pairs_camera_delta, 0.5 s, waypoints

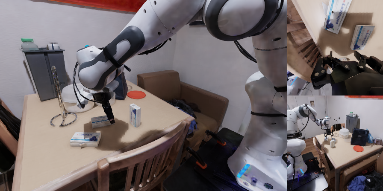R -164 115 675, 16 86 49, -41 -39 83, 88. Camera 481, 6 -91 -42

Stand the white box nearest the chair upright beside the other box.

position x=-62 y=+29 z=-61 rotation rx=-9.8 ry=+1.7 rz=+39.2
